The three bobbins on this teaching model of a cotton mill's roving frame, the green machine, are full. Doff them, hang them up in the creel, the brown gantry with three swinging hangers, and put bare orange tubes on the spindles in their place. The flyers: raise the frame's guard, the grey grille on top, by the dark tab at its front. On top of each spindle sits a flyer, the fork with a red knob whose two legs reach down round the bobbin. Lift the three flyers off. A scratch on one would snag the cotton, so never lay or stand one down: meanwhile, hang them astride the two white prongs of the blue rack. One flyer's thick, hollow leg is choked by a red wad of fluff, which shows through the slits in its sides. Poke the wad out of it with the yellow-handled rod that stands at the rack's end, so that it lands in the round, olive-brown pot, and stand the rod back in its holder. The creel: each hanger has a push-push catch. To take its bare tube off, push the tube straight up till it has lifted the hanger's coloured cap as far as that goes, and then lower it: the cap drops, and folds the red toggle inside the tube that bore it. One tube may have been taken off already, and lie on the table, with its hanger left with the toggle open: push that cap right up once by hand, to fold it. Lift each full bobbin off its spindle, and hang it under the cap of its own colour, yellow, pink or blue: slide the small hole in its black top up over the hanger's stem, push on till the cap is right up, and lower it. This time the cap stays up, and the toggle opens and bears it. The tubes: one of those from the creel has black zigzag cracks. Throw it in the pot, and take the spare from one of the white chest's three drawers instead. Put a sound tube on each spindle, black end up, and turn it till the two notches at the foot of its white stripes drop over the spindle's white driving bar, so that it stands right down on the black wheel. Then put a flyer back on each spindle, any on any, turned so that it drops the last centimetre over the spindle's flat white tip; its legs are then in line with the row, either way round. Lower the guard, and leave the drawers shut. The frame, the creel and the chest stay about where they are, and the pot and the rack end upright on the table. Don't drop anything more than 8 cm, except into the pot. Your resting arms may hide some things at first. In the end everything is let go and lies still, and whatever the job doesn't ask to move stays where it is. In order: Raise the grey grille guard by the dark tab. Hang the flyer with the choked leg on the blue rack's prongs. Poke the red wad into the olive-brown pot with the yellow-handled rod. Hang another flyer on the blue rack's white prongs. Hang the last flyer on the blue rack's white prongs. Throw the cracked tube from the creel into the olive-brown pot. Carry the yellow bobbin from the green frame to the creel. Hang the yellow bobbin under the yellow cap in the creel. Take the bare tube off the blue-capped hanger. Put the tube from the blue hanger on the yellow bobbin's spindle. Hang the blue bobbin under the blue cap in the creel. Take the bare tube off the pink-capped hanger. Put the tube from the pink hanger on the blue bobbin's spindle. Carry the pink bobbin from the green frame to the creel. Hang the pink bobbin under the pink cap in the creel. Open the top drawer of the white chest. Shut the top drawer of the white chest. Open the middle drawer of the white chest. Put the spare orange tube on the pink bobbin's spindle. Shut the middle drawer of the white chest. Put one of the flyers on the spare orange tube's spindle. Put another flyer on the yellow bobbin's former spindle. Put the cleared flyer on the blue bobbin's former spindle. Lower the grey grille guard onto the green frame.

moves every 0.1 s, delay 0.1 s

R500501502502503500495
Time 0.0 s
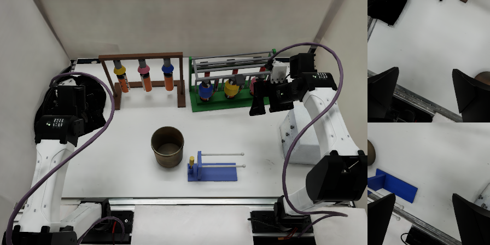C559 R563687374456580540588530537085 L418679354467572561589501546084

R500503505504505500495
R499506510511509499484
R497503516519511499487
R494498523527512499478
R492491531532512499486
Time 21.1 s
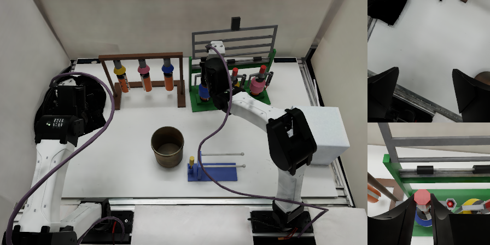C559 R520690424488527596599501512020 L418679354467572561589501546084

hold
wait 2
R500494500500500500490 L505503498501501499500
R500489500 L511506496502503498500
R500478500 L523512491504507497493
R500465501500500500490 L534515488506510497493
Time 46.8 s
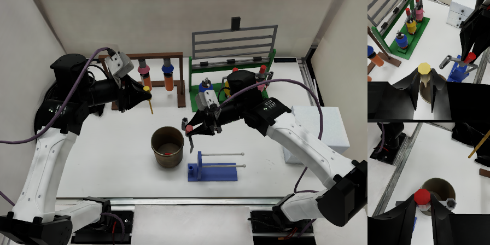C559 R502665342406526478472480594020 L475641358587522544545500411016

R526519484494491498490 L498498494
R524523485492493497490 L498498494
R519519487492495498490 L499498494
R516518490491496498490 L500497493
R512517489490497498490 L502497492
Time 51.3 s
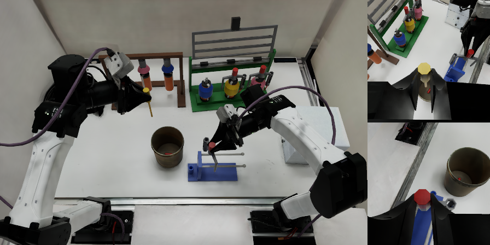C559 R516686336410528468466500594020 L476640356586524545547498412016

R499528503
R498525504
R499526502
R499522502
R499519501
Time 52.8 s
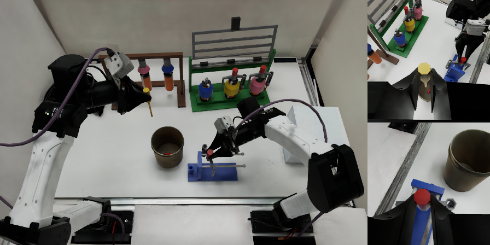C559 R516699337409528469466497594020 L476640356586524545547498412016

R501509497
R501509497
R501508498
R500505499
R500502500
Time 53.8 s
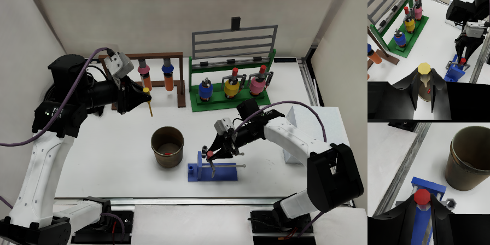C559 R516701337409528468466498594022 L476640356586524545547498412016

R500500500500501500523
hold
R500498500
R501498499
R501498499
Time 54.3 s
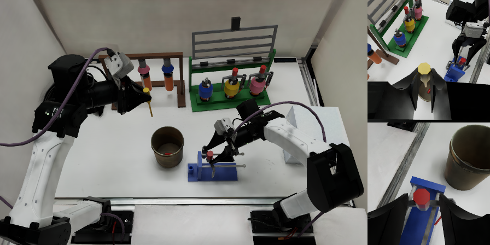C559 R516701337409528469467498594046 L476640356586524545547498412016

hold
hold
hold
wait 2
R502499501502499500500 L501505501499497500490
R504497503505498501500 L502511501498493500490
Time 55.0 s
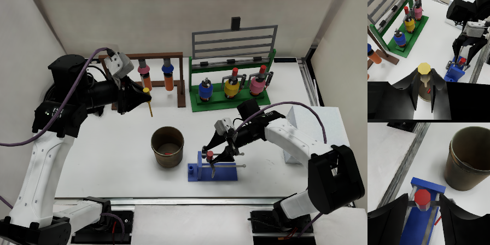C559 R516701337409528469467497594046 L476640356586524545547498412016

R507495505507497502500 L508522498497490500490
R508492508509497502500 L512526494499486500490
R510489509511497503500 L517525490502485499490
R512489508511497503500 L518522491504484498490
R513489506511497503500 L516516497505484497490
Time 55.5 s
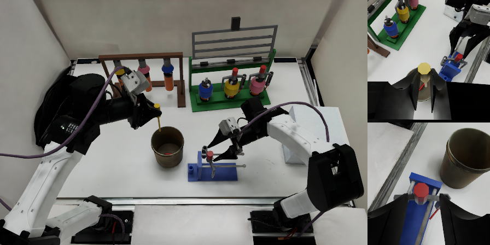C559 R519698339409529471466487593046 L484655349583529548552495414016

R513490505509498502500 L514515498505484497490
R512490503507498501500 L514516498506485497490
R512490502505499501500 L515518494506486496490
R508492502503499500500 L508507499506488496490
R506495501500499499500 L507506501506489495490
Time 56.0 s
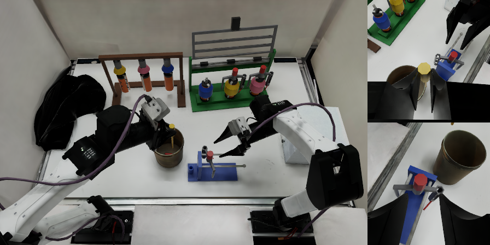C559 R524695340408529474467478592046 L493669341580530553556497417016

R504496501497500499500 L508508502506490495490
R505496502496501498500 L512519496505491495490
R504497502496501498500 L511515495504494496490
R503498502 L511513501505493495490
R501499502 L513512505505494494490
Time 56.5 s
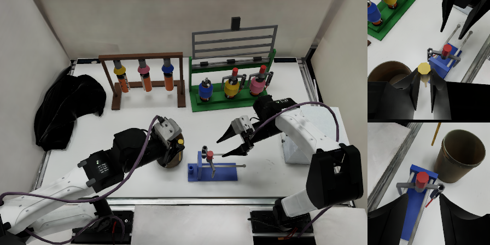C559 R526694340408529474468481593046 L498679337578530556558500419016

R501499503 L516517504505495494490
R501499504 L518519503503497495490
R501499504 L516513505503497495490
R501500503 L514504508504497493490
L510497507504497493490
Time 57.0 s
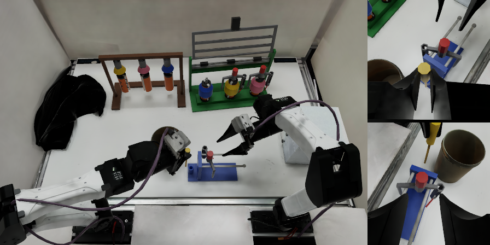C559 R526693341408529473467483593046 L504691336577530556558501419016

L507497506503497494490
L504497505503498494490
L503499505502498495490
L502502504501498496490
L503501504501498497490
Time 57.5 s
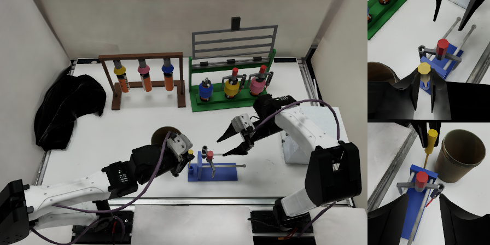C559 R526693340408529473467483593046 L505694336578527556558501419016

L502500504501498496490
L502501503501498496490
L501500503501498497490
L502497504501498497490
L501494504502498497490
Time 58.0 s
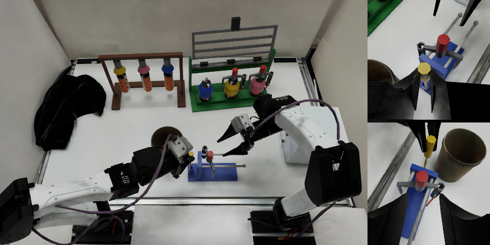C559 R526693340408530473467483593046 L505697336578527556558501419016

L501493504502498497490
L500493504501498497490
L500494504501498497490
L500494504501498497490
L500494503501498498490
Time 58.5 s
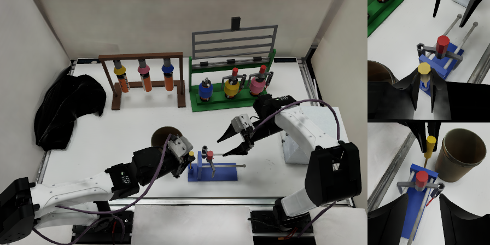C559 R526693340408530473467483593046 L506696336579525556558500419016

L499496503
L499498502
L500498502
L500498501
hold
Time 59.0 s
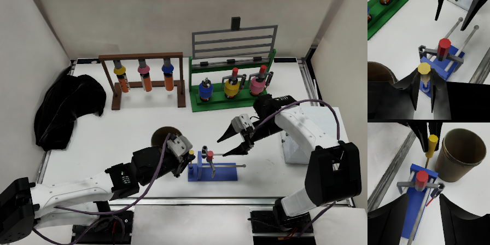C559 R526693340408530473467483593046 L506696337578524558560500420016

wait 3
L500502500
L500505501500500499490
L500508501
L499513501
L499518499
L500519499
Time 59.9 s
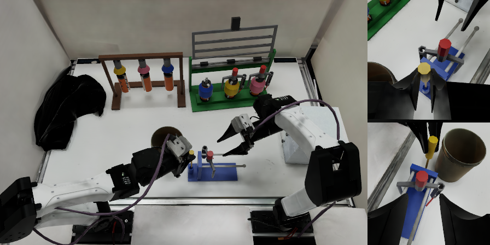C559 R526693340408530473467483593046 L506697337578523558560500420016

L500519500
L501519500
L501514499
L501513499
L501510499
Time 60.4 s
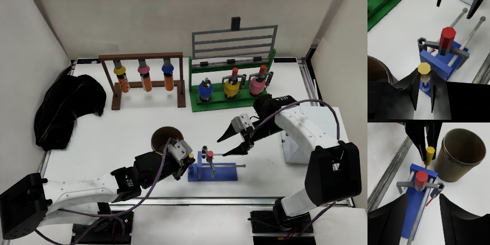C559 R526693340408530473467482593046 L506703337578524558560500420016

L500512499
L500511499
L500511499
L501511499
L501512499
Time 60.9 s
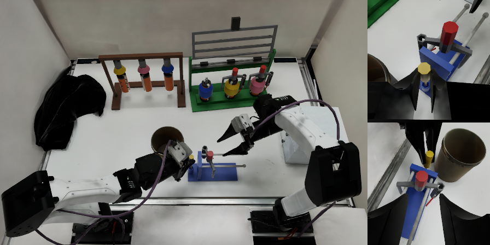C559 R526693340408530473467482593046 L506707337578524558560500420016

L501509499
L500505498
L500503498
L500502498
L500502498
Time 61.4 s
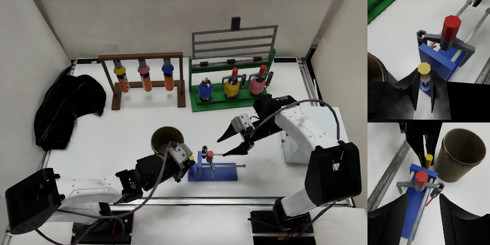C559 R526693340408530473467482593046 L506708338578524558560500420016

L500502498
L500502498
hold
hold
hold
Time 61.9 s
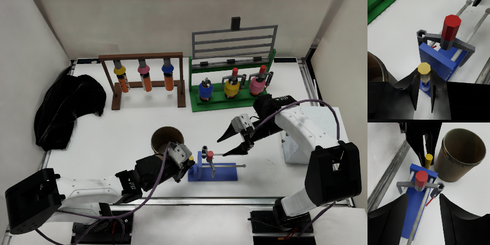C559 R526693340408530473467482593046 L506708337578523558560500420016

hold
L500501499499500500517
L501501499499500500517
L500501500499500500516
L500502500
hold
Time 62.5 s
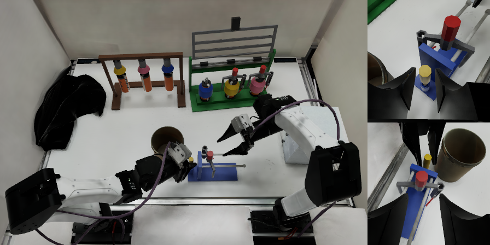C559 R526693340408530473467482593046 L506708337578523558560499420032

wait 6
R504499502495505499500 L496498498
R508498504491510497500 L493496497501499501500
R515496511489517496500 L486491492
R520494514490522496500 L480488488
R522493519493526496500 L477489486
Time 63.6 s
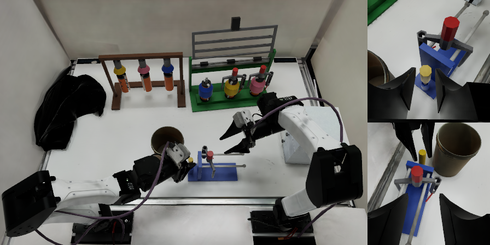C559 R530692344406530483479490597046 L504705336579521558560499420032

R522494524495527496500 L477494485499499503500
R521496529498528496500 L481504488498499505500
R520497534499529496500 L483511491497499507500
R519498537500530497500 L488515494497499507500
R518496539502531497500 L491514497498498506500
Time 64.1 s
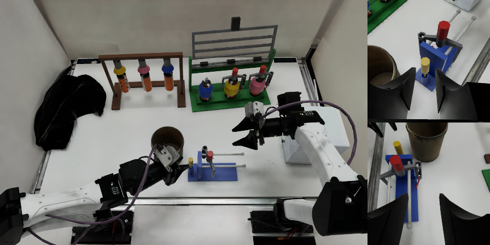C559 R538690352407534513512494599046 L499700332580519558559498419032

R517494541503531498500 L494511498499498505500
R517493543504532498500 L495509499499498504500
R517491544504533499500 L496506500499498503500
R517491543504533499500 L496505500
R516489542505534500500 L497504500
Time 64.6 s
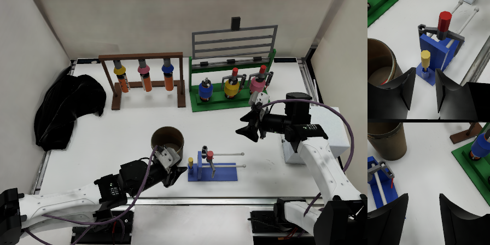C559 R545690365420537547548492588046 L497703331578523558560499420032

R513487540505533500500 L498502500
R511487538505534501500
R512485539506534502500
R513485538506535502500
R513485538506536503500
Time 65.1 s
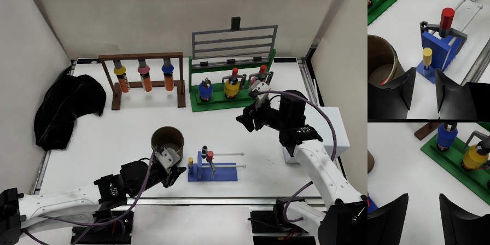C559 R547688375438538569571491569046 L497703331577524559560500420032

R512486538505536503500
R511485538506536504500
R511479539508537504500
R511471540510537505500
R510467540512538506500
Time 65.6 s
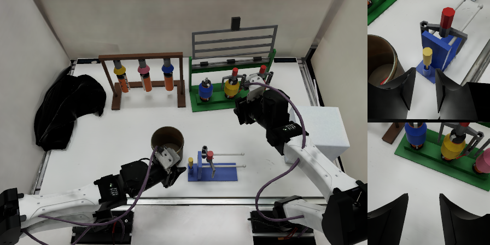C559 R547692384465542584590491542046 L497703331577524559560500420032

R510467538512538507500
R509470536512537507500
R508471534512537507500
R507472533513536507500
R505472531513536507500
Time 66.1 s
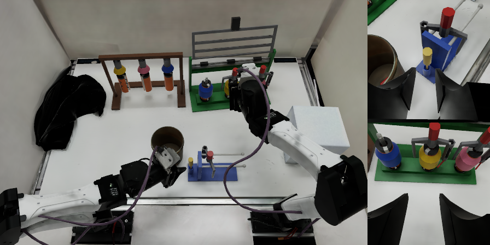C559 R547689395497539592599491507046 L497703331577524559560500420032

R505474530513535507500
R504476530513535507500
R506482528512534507500
R506487525510534506500
R506491524510534505500
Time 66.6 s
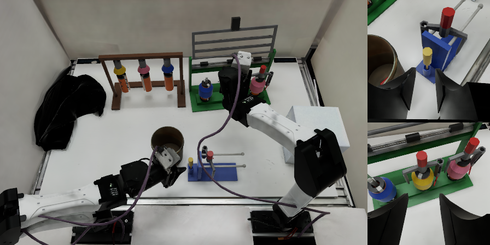C559 R545686408526533591596497473046 L497703331577524559560500420032

R506493522509532504500
R507493514508526503500
R508495508507521501500
R508495505506518500500
R506493506506516500500
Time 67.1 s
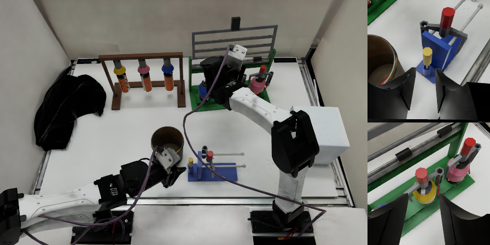C559 R545688416547531582587501450046 L497703331577524559560500420032

R504494506505514499500
R505495504504512499500
R504496502503509497500
R504496502502508497500
R503496502501506496500
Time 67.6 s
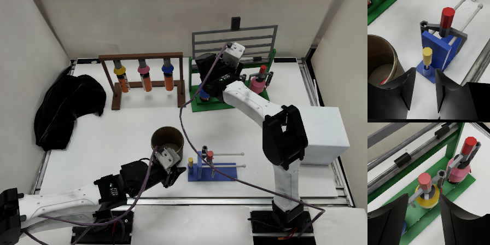C559 R544690419553531578583501444046 L497703331577524559560500420032

R503495502501506496500
R504493500502506497500
R505491498503506497500
R506490498504505498500
R505490498504505498500
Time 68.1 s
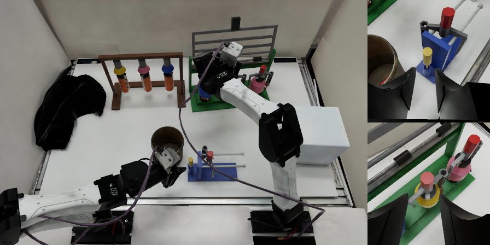C559 R543691420554533577582498443046 L497703331577524559560500420032

R505490498505505498500
R505490499505505498500
R503491499504504498500
R501493500503502499500
R499495500
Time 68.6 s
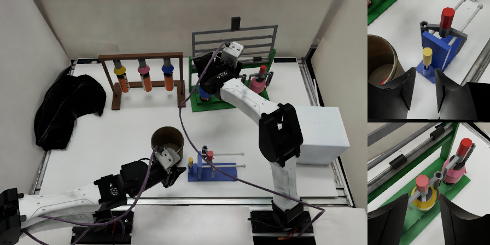C559 R545689419559530575579497439046 L497703331577524559560500420032

R497497501
R497499501
R497499500
hold
hold
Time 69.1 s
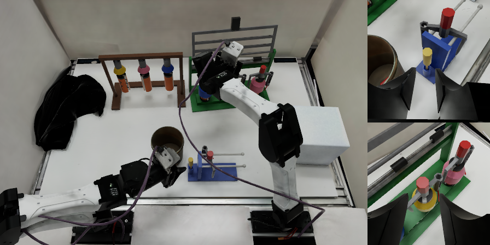C559 R545688419559529576579498439046 L497703331577523559560500420032

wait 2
R503502505499499500500
R506504510498498499500
R510505516
R513507519
R513509520
R511513517498499500500
